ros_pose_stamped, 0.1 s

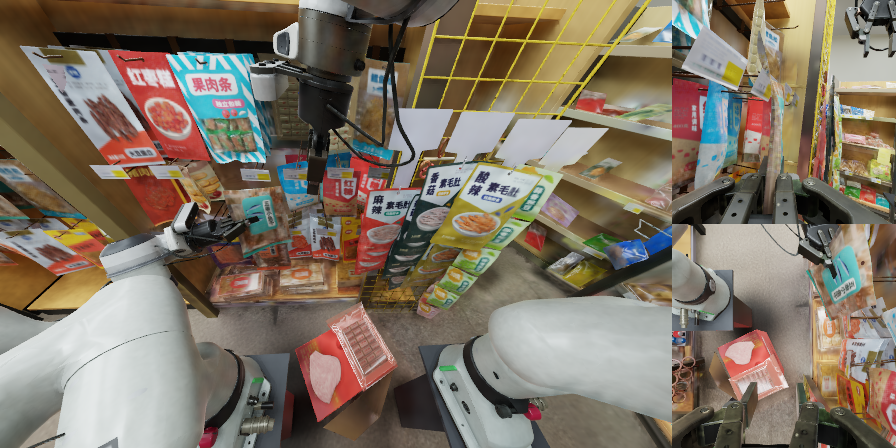R 266 93 1014, 1 16 -99, 100 -1 1, 40. L 386 290 814, 27 -94 18, -96 -26 12, 9. Camera -61 72 1217, 72 -6 -70, -5 -100 3
right_pose: {position: {x: 0.2663, y: 0.0928, z: 1.0145}, orientation: {x: -0.708, y: -0.702, z: -0.061, w: 0.056}}
right_gripper: {position: 0.0395}
left_pose: {position: {x: 0.3864, y: 0.2904, z: 0.8139}, orientation: {x: 0.535, y: -0.354, z: 0.585, w: 0.496}}
left_gripper: {position: 0.0087}

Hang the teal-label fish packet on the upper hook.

right_pose: {position: {x: 0.2434, y: 0.0377, z: 1.0510}, orientation: {x: -0.691, y: -0.715, z: -0.072, w: 0.074}}
right_gripper: {position: 0.0404}
left_pose: {position: {x: 0.4303, y: 0.2937, z: 0.8273}, orientation: {x: 0.537, y: -0.332, z: 0.596, w: 0.496}}
left_gripper: {position: 0.0000}
